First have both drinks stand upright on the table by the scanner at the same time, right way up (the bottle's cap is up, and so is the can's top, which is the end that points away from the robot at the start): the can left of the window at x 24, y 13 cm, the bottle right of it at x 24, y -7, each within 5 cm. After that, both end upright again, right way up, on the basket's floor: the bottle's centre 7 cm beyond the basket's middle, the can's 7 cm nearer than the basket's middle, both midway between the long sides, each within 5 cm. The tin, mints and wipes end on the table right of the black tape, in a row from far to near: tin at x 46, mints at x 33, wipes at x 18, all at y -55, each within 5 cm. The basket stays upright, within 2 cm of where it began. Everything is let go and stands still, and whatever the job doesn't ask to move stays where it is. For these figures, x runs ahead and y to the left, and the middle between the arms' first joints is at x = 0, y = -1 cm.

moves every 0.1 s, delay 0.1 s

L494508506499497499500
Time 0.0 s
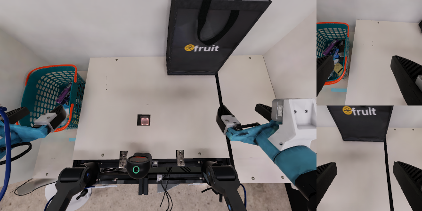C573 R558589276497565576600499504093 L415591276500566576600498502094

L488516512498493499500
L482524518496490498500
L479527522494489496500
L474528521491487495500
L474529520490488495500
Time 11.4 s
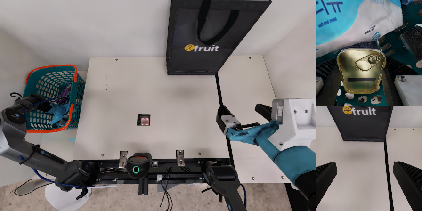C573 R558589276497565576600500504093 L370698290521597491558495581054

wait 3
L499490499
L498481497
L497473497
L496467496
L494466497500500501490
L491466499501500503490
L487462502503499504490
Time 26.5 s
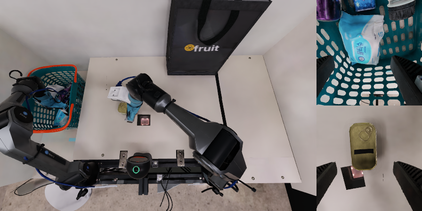C573 R468645294472596505518500598093 L353680297482596477595511471093

R498500500 L497500499
R498500500 L498501499
R498500500
R497500500
R498500499
R498500500
R498500500
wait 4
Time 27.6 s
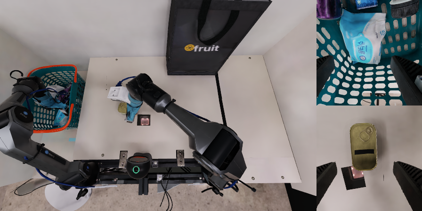C573 R468645294472596504518501598093 L352680296481595476595512471093

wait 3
R493508500501499500500 L498509501
R486517500 L496518501499501500500
R483524501501498500500 L495525501499502500500
R485526501500498500500 L494525502499503501500
R491517502 L495517501
R493514502 L496515500
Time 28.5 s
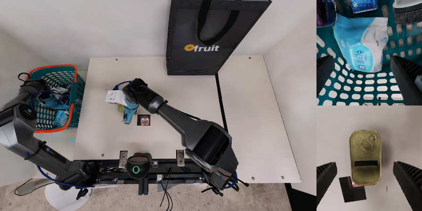C573 R462654294472596504515500599093 L351689297480595475594512468093

R494513501 L497514499
R495511501 L498512499
R497511500 L498512498
R498511499 L498511498
R498511499 L498510498
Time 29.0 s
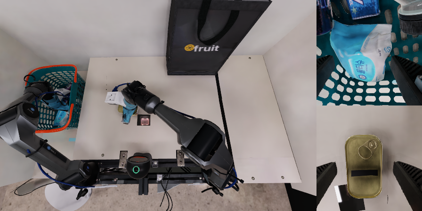C573 R460658295471596505515500599093 L350693297479595475594512468093

R499511499 L498509498
R500508499 L498506498
R500508499 L498506498
R499509499 L498507498
R499508498 L498507498
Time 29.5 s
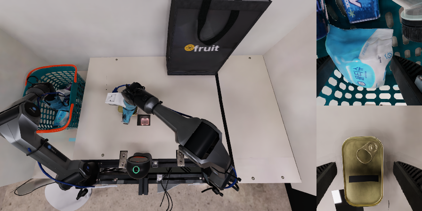C573 R459661295471596505515500599093 L350696297479595475594512467093

R500506498 L498505498
R501504498 L499502498
R502502498 L499501498
R502502498 L499501498
R502502498 L499501498
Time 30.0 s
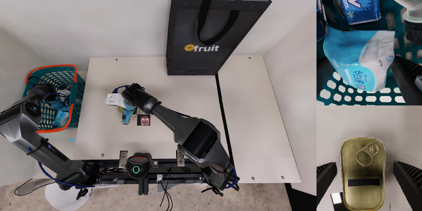C573 R459662295471596504515500599093 L350697297479595475594512467093

L499501498
L499501498
L499501498
hold
hold
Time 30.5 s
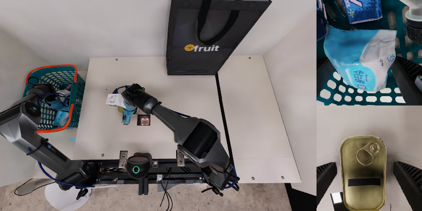C573 R459663294471596504515500599093 L350697297479595476594512468093

hold
hold
hold
R500499500501499501460 L501500499500500499460
R500498501501499501460 L501500499500500499460
R499498501501500501460 L501500499499500499460
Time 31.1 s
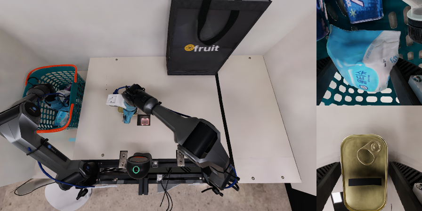C573 R459663294471596504514500599059 L349697297479595476594512468077

R499497501500500500460 L501500500499500499460
R500497501500500500460 L501500500500500500460
R499497501500500500460 L501500499500500500460
R499497501500500500460 L501500500500500499460
R499497501
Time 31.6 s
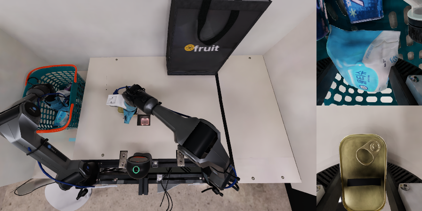C573 R459663294471596504514500599053 L349697297479595476594512468076

R499497501
R499497501
R499497501
R500497501
R500497501
R499497501
R500497501
R499498501
R499497502
R499497502
R499498501
